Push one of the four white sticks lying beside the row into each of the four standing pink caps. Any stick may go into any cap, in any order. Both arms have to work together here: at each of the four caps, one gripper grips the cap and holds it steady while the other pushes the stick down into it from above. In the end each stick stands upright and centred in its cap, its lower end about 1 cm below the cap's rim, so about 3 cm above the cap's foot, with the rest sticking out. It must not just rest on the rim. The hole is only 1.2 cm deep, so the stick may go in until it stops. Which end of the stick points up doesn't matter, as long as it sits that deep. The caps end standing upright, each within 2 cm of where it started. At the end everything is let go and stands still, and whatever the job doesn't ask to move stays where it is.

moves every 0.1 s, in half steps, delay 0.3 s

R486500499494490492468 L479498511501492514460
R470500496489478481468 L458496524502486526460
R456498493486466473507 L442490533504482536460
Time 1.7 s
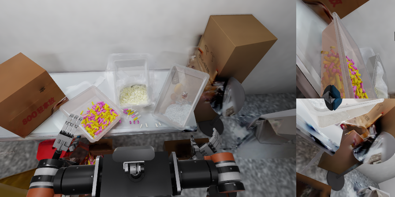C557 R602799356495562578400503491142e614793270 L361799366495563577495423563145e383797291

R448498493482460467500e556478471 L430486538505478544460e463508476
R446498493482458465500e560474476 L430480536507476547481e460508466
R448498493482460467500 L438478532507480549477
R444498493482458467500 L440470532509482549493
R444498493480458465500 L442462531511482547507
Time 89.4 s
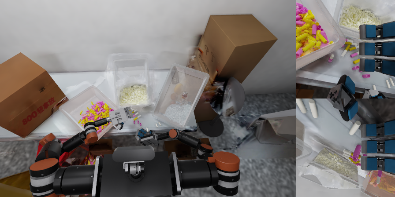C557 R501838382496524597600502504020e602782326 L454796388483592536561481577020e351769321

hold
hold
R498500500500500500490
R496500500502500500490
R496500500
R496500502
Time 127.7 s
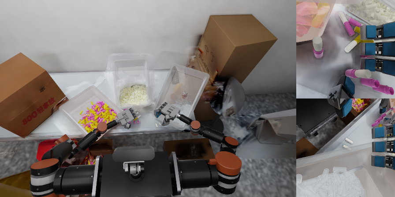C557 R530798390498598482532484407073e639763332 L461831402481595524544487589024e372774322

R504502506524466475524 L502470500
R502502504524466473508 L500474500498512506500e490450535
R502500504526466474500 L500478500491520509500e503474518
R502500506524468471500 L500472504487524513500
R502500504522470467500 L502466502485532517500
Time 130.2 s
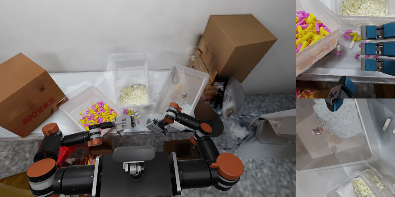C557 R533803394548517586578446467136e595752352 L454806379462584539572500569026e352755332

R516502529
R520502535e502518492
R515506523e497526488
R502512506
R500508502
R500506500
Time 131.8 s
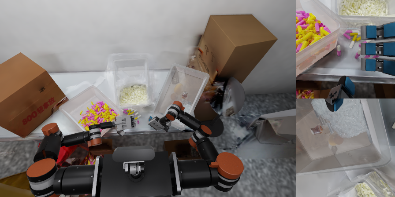C557 R537805401548517586577446467136e595756349 L454806379462584539572500569026e352755332

hold
hold
R500504500e494516492
R500504500e493518490
R498504498
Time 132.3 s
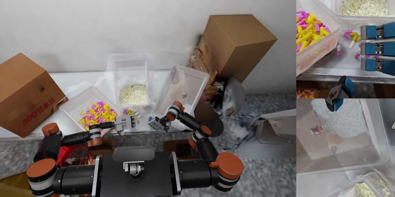C557 R537806401548517586578446467136e595757349 L454806379462584539572500569026e352755332

R500504500
R500504500
R500504500
R500500500
R500500500
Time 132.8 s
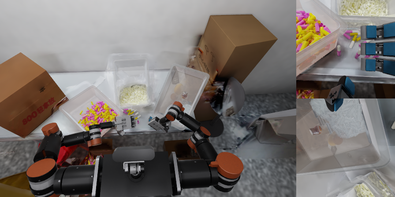C557 R537807401548517586578446467136e594759348 L454806379462584539572500569026e352755332

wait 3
R500502500
R500502498
R502502492502502500500
R505502488502506500500
R505502484500508500500
R507500480500508500500
R507500478500508500500
R505500478500508500500e493516490
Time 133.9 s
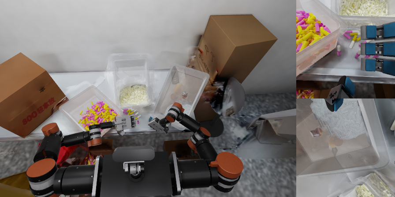C557 R537807399551516585577446465135e594760347 L454806379462584539572500569026e352755332

R505500478500508500500e491516487
R501500476498510500500
R503500482500508500500
R503500484
R503500488
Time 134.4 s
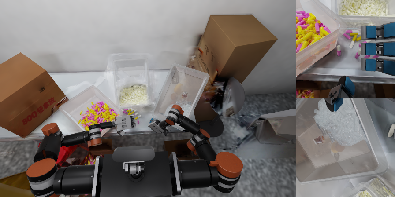C557 R539807393558517580573446458135e594763345 L454806379462584539572500569026e352755332

R502500492
hold
hold
R500496500
R500490500
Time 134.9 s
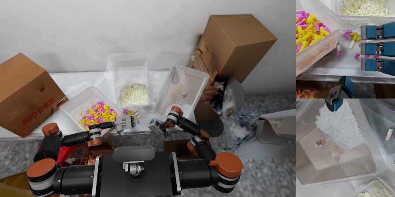C557 R539807390560516579572446456135e594764345 L454806379462584539572500569026e352755332

R500486500
R498482502
R498482500
R498484498
R492490492e484504495
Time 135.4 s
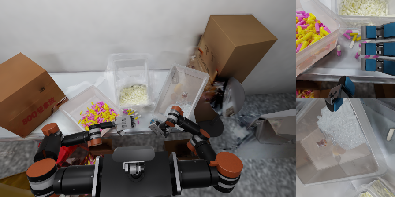C557 R540805390560516579572446456135e594763345 L454806379462584539572500569026e352755332

R485494483e480508493
R483498479
R485498483
R489500487
R494500494
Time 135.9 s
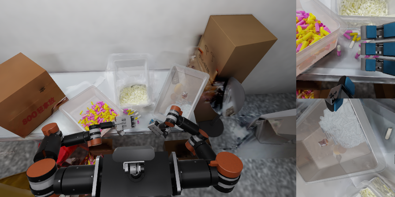C557 R538802388560516578572446456135e591763345 L454806379462584539572500569026e352755332

hold
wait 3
R506502508
R511504517
R517506525500496500500
R520506533
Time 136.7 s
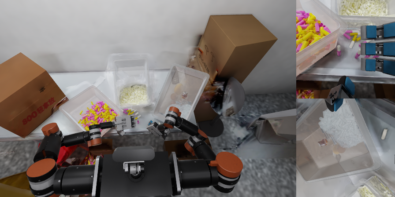C557 R536802386560516579572446456135e590763345 L454806379462584539572500569026e352755332

R515508521498498500500
R508510508
R502508502
R502506500
hold
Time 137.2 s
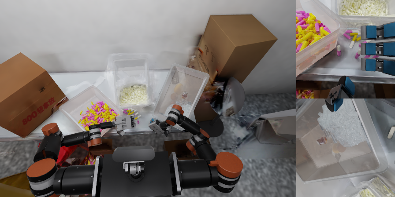C557 R539804391557517580573446459135e593763345 L454806379462584539572500569026e352755332

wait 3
R500502500
R500504500
hold
R500504500
R500504500
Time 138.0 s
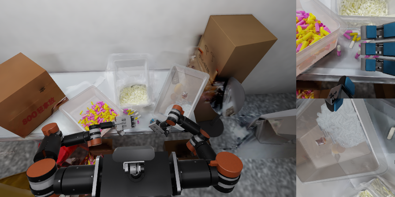C557 R540805391557517580573446459136e594764345 L454806379462584539572500569026e352755332

R500504500
R500504500
R500504500
R500504500
R500504500
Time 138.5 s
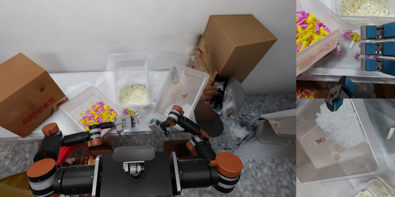C557 R540806391557517580573446459136e594764344 L454806379462584539572500569026e352755332

R500506500
R500506500
R500500500
R500500500
R500500500
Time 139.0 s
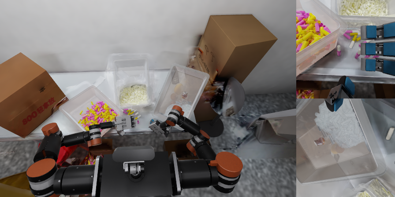C557 R539807391557517580574446459135e594765344 L454806379462584539572500569026e352755332

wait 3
R500502500
R500502496
R503502490
R503500490
R502500494
hold
hold
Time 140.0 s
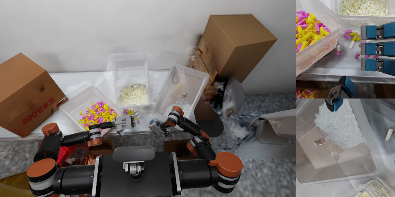C557 R540807390557517580573446459135e594765344 L454806379462584539572500569026e352755332

R500496500
R500490500
R500484500
R500482500
R498484500
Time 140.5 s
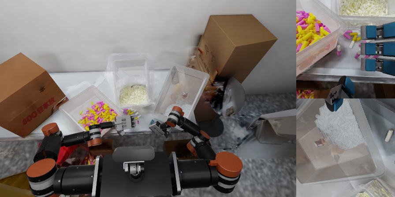C557 R540807390557517580573446459135e594765344 L454806379462584539572500569026e352755332

R496486498
R491490487
R485492479
R483496479
R485500481
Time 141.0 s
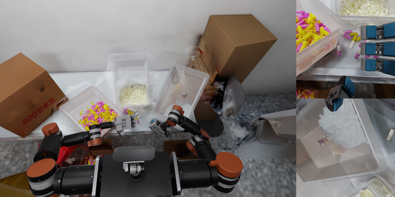C557 R540803389558517580573446459135e593763345 L454806379462584539572500569026e352755332

R489500487
R492500492
R498500496
hold
hold
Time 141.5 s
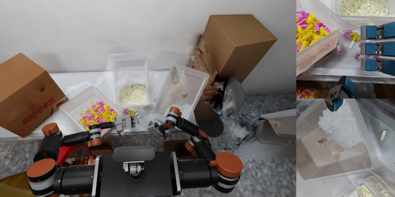C557 R536802385557517580573446459135e591764344 L454806379462584539572500569026e352755332

hold
R492500498502494508460
R486500495501486518460
R484502493500480526460
R481504491502476530460
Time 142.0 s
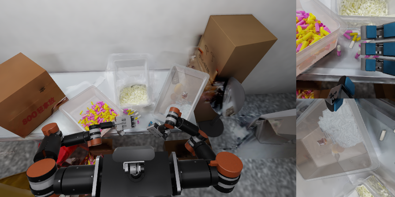C557 R536802384556517581575447460115e592765344 L454806379462584539572500569026e352755332

R481524489502476530470
R481542487500476530472
R487570483498478528500
R491592483499482524505
R493602484499484522500
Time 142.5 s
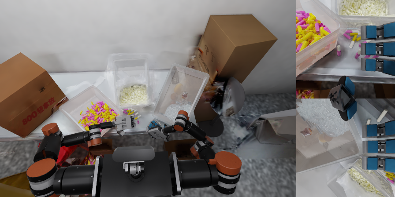C557 R529805382531527591593470477017e604774336 L454806379462584539572500569026e352755332

R493602484497484522500
R495586488497486520500e523522449
R496568496497486518500e512514467
R502548506497490512500
R501530510497494510500
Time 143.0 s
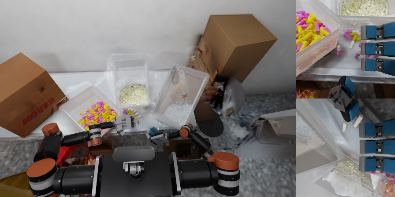C557 R525827379506530595600492496014e614786318 L454806379462584539572500569026e352755332

R500514506500496506500
hold
hold
hold
R498502504
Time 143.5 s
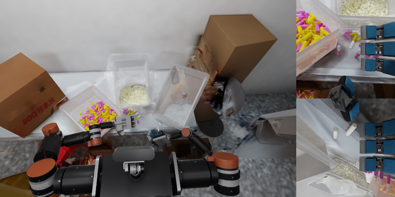C557 R525837380496531595600502504014e614788314 L454806379462584539572500569026e352755332

R494504508
R491504511
R491504513
R495502514
R497500512
R497500510
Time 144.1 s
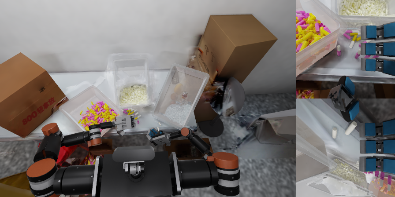C557 R524837382496531595600502504014e613788315 L454806379462584539572500569026e352755332

R497500510
R500500506
R500500504
hold
hold
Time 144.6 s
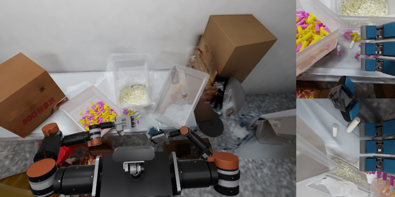C557 R523838385496531595600502504014e611787317 L454806379462584539572500569026e352755332

hold
hold
R500498500500500500491
R500500502500500500491
hold
R500500500500500500506
